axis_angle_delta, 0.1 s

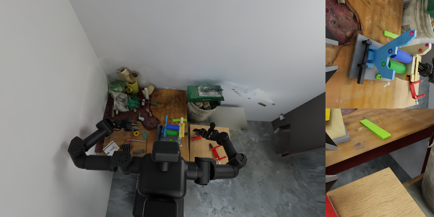R 403 -295 67, 32 64 -70, -35 -61 -71, 37. L 339 251 221, 15 -76 -63, -98 -20 0, 30. Camera -85 14 1424, 47 2 -88, 9 -100 2

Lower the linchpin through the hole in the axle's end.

right position: 0.2 -2.1 -0.5; rotation: -0.14 0.74 -0.65 9.2; gripper: 3.6
left position: 0.0 0.0 0.0; rotation: -0.57 -0.80 -0.17 0.1; gripper: 3.0
